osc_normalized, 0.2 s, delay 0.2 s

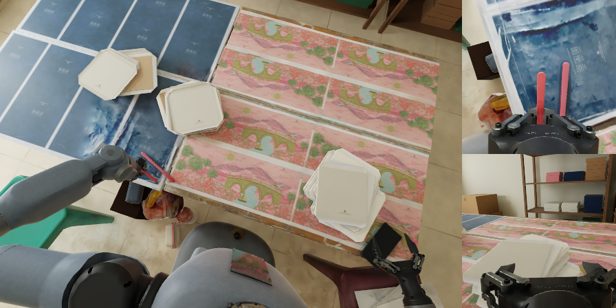R 297 -440 187, 88 39 -26, 40 -92 -1, 103. L 254 442 45, 11 5 -99, 94 -34 9, 12. Camera 163 57 994, 27 8 -96, 31 -95 1

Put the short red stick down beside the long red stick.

[0.000, 0.000, 0.000, 0.000, 0.000, 0.000, -1.00, 0.001, 0.033, -0.050, 0.000, 0.000, 0.000, 0.84]
